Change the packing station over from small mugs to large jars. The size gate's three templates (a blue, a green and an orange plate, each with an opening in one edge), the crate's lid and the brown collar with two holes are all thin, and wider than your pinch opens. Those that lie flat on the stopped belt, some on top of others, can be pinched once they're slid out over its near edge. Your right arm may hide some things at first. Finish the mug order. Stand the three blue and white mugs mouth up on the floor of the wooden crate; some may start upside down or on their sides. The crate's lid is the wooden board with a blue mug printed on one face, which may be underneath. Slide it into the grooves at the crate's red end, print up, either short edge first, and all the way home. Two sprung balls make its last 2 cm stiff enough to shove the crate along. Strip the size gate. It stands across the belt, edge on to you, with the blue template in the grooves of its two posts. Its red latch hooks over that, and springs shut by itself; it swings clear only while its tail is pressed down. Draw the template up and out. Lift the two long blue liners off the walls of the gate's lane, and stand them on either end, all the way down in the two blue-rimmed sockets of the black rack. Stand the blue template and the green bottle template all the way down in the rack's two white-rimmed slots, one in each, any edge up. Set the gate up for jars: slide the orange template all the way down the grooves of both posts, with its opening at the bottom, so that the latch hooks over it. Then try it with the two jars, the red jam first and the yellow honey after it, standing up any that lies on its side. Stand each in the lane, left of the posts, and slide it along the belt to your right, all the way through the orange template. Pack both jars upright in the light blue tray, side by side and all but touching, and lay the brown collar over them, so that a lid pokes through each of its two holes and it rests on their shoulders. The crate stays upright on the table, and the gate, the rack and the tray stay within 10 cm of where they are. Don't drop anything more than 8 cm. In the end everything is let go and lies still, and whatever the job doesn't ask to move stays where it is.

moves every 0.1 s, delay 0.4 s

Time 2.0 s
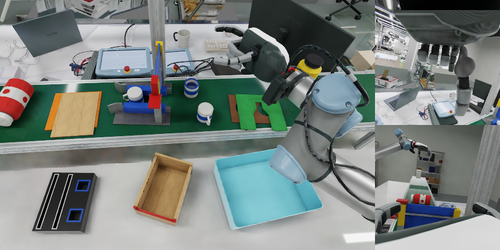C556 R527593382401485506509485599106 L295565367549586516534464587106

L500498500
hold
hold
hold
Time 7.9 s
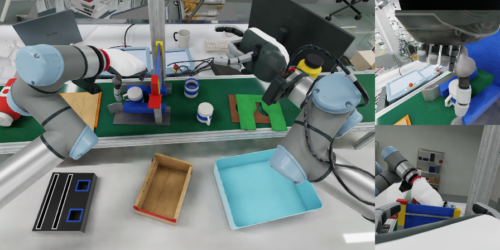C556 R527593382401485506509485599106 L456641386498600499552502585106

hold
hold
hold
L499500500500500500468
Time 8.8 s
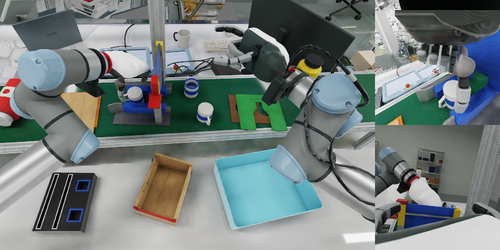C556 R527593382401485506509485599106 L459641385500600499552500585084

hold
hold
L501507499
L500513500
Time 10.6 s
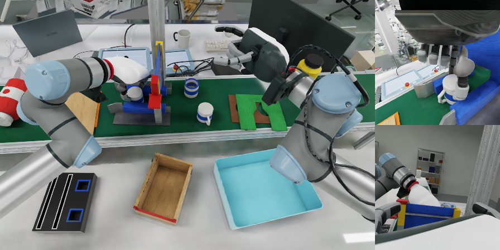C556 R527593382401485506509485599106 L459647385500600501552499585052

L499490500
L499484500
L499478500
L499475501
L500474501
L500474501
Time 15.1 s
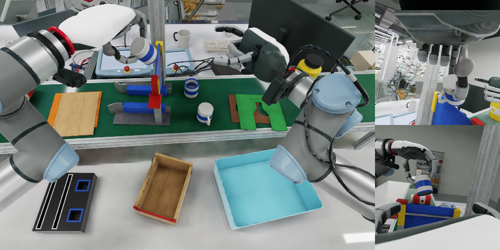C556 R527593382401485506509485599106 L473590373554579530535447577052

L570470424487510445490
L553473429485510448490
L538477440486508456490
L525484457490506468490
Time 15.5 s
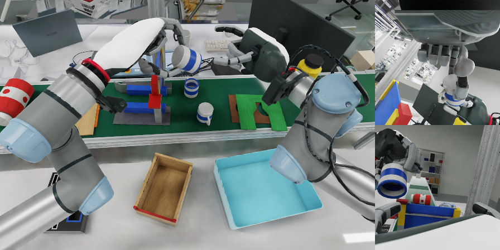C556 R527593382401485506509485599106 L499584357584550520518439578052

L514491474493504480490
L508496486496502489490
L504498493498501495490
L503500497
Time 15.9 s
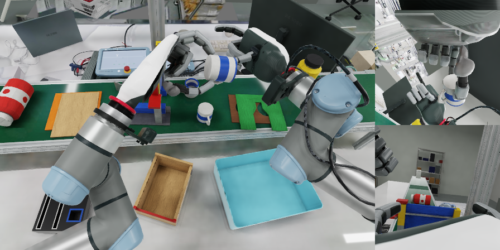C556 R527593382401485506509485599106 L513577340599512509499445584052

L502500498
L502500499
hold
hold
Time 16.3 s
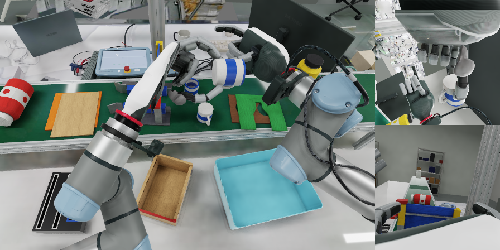C556 R527593382401485506509485599106 L515576335600500507494449586052

hold
hold
hold
R500500500500500500460
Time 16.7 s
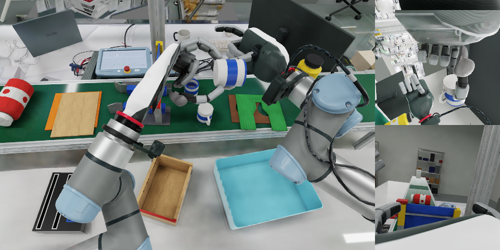C556 R527593382401485506509485599106 L516576334600499506494450586052

R500500500500500500460
R500500500500500500460
R500500500500500500470
R500500500500500500478
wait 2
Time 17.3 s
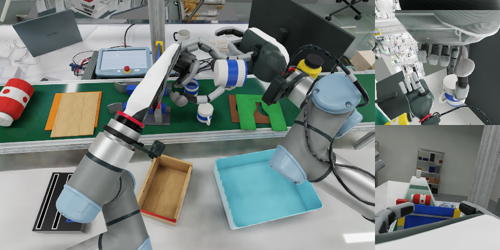C556 R527593382401485506509485599057 L516576334600500506494450586052

hold
hold
hold
hold
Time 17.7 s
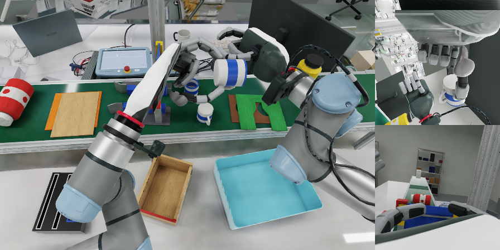C556 R527593382401485506509485599030 L516576335600500506494450586052

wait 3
R498500499501499499500
R494499497503496498500
R487497492506492496500
R480495487510487493500
R474492481515482489500
R470491474521477486500
R468490466528472483500
R470490458535468481500
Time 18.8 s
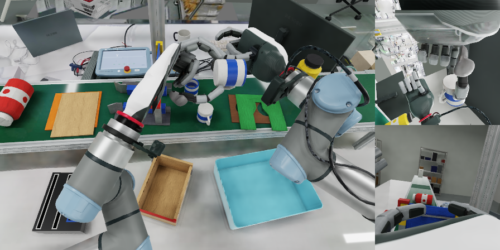C556 R525593381401487502504482598030 L516576335600500506494450586052

R475492452542466479500
R484497448549464477500
R495502448556463476500
R507509451563462476500
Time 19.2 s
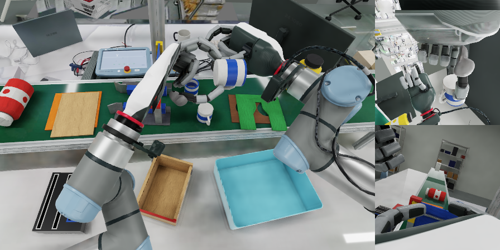C556 R518591375401499484485469594030 L516576335600500506494450586052

R519515457569462476500
R531522467573463478500
R541526479576464479500
R549529493577465481500
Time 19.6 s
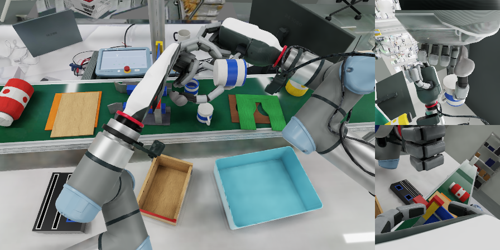C556 R513590363412528460452444567030 L516576334600500506494450586052

R554528506577466483500
R556526517575468485500
R556522526571470487500
R553517532566472489500
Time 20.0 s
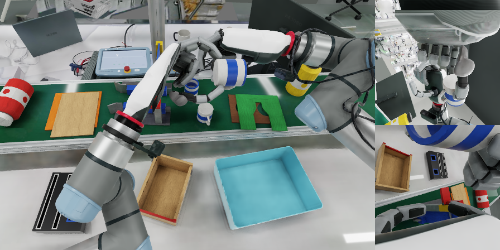C556 R519595354435567464426433510030 L516576334600500506494450586052

R548512535559475491500
R542508535551478492500
R534504531541483494500
R525502524530487495500
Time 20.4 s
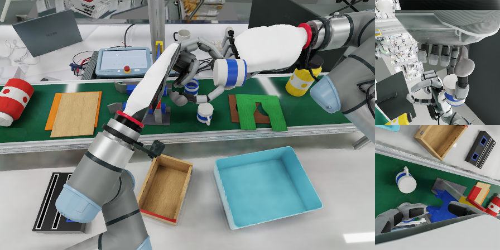C556 R533602356453588503425461447030 L516576334600500506494450586052

R516500516519492497500
R510499510511495498500
R505499506506498499500
R503498503503499500500
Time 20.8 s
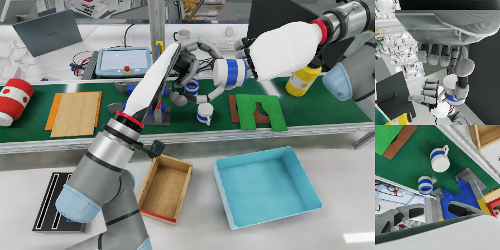C556 R543604364456584530434492425030 L516576334600500506494450586052

R502498502
R501498502
hold
hold
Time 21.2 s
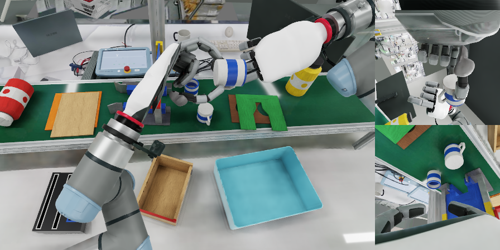C556 R545604366456582535437500422030 L516576334600500506494450586052

hold
hold
hold
hold
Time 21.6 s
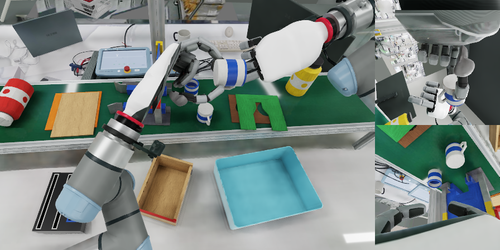C556 R545604366456582536437501422030 L516576334600500506494450586052

R500502498501499499500
R501505495506495498500
R504510491514490497500
R506516486524483495500
R509522482534476494500
R510526480544469493500
R510526479553463492500
R509523480561457492500
R506516482568452493500
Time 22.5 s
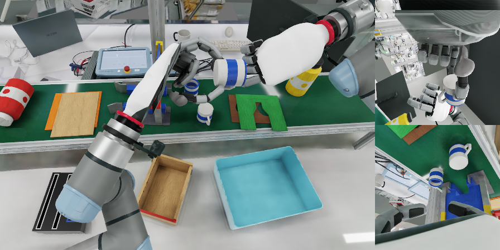C556 R547606364454578543445513418030 L516576334600500506494450586052

R503507483573449493500
R498496483577446493500
R493485482580446494500
R489473481582446494500
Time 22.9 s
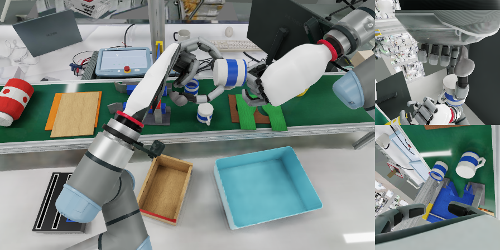C556 R549612360443558558474554420030 L516576334600500506494450586052

R485462478582448494500
R483453475580451494500
R482445472578455495500
R482441470573460495500
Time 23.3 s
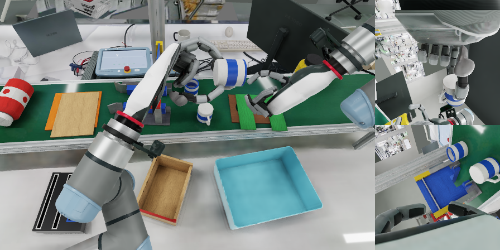C556 R549612357422528556503591458030 L516576334600500506494450586052

R484439469568465496500
R486441469561471496500
R489446471552477497500
R492455474542483498500
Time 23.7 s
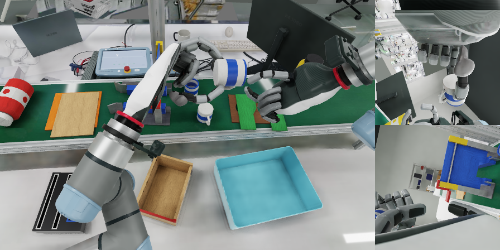C556 R545601352404503529512595528030 L516576334600500506494450586052

R494466480530488499500
R496478486519493500500
R497488491511496500500
R498494495506498500500
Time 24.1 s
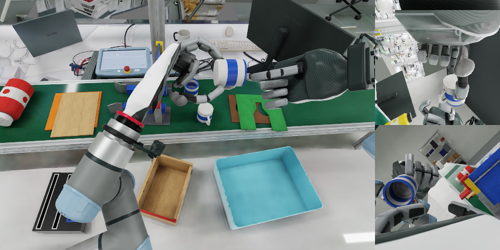C556 R542587345400499503501567574030 L516576334600500506494450586052

R499498497
R499499498
R499500498
R499501498
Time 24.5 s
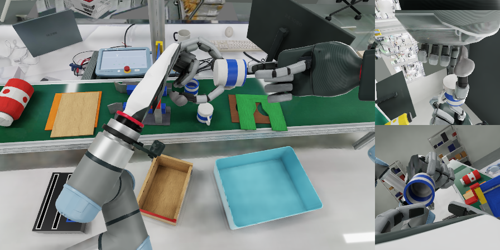C556 R541581342400500495496551586030 L516576334600500506494450586052

hold
hold
hold
hold
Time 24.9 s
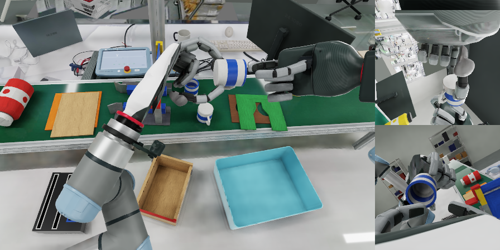C556 R541580341400500495495550587030 L516576334600500506494450586052

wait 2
R495500500
R491500500
R487500499500501500500
R485499499
R485499499
R485499499
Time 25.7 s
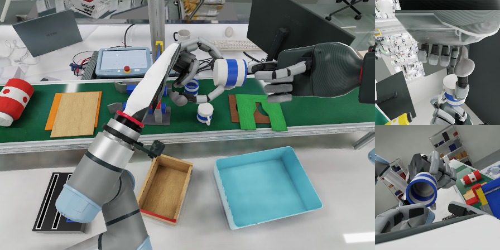C556 R540581341400500495495550587030 L516576334600500506494450586052

R486499499
R486499500
R488499500
R488499500
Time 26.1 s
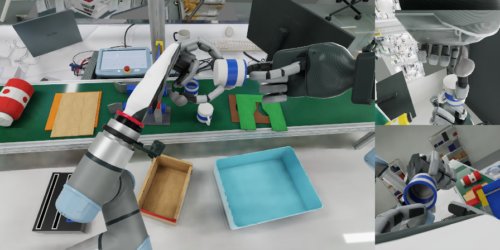C556 R537581340400500495496550587030 L516576334600500506494450586052

R490499500
R490499500
R493499500
R493499500
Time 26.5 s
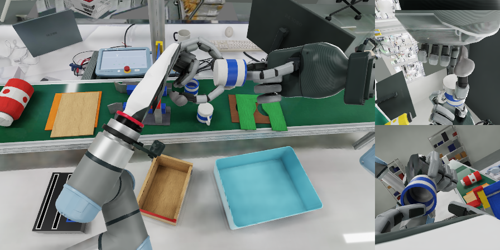C556 R534581340400500495496550587030 L516576334600500506494450586052

R494499499
R494499499
R494499499
R494499500
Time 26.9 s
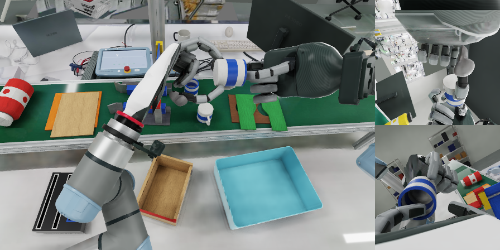C556 R532581340400500495496550587030 L516576334600500506494450586052

R495499500
R495499500
R496499500
R495499500
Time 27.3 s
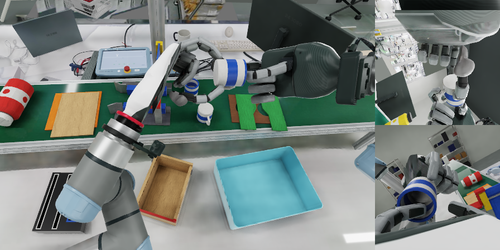C556 R531580340400500495496550587030 L516576334600500506494450586052

R495500500
R495500500
R495500500
R496499500
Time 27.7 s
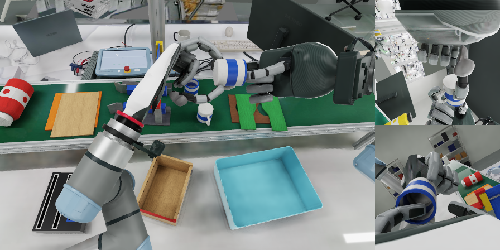C556 R530580340400500495496550587030 L516576334600500506494450586052

R498499500
R500499500
R500499500500501500471
R500499500500501500471
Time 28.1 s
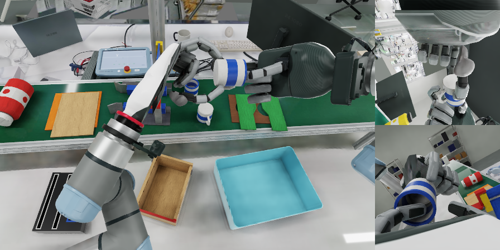C556 R529581340400500495496550587030 L516576334600500506494450586052

R501499500500501500491
hold
hold
hold
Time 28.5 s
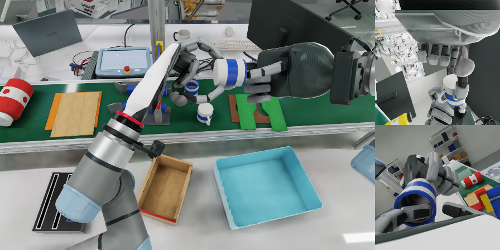C556 R528580340400500495496550587008 L516576334600500506494450586053

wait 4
R500498501 L500500500500500500530
R500496501 L500500500500500500530
R500496501 L495500500500500500526
R500495500 L490500500500500500508
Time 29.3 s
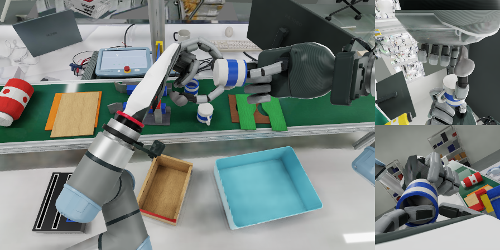C556 R528580340400500496497550587003 L516576334600500506494450586053

R499496500 L486500499500500500505
R499497500 L486500499500500500505
R499497499 L486500499500500500505
R500498499 L486500499
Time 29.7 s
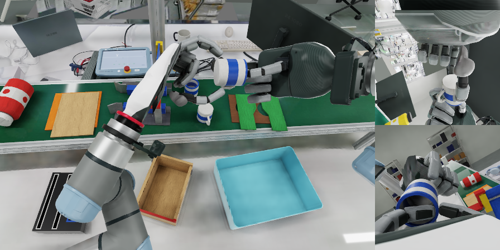C556 R529580340400500497497550587003 L516576334600500506494450586066

R500498499 L487500499
L487500499
L488500499
L488500500
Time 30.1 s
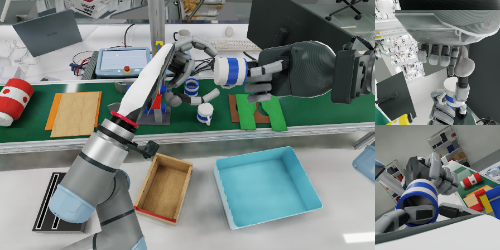C556 R529580340400500497497550587003 L513576334600500506494450586066

L489499500
L490499500
L491499500
L493500499
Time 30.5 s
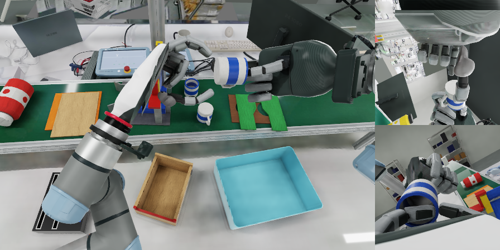C556 R529579340400500496497550587003 L510576334600500506494450586066

L494500499
L494500499
L494500500
L494500500
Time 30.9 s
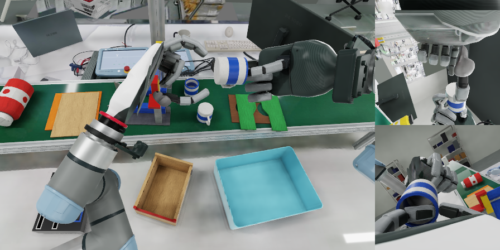C556 R529579340400500496497550587003 L508576334600500506494450586067

L494499500
L495499500
L495499500
L495500500
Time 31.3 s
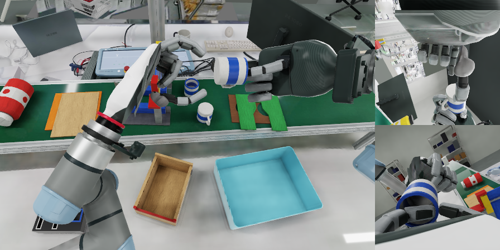C556 R529579340400500496497550587003 L507576334600500506494450586067

L495500500
L495500500
L495500500
L495500500
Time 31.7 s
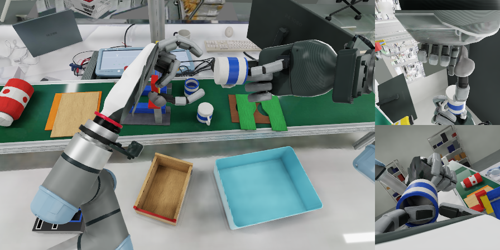C556 R529579340400500496497550587003 L506576334600500506494450586067

L495500500
L496499500
L497499500
L498499500
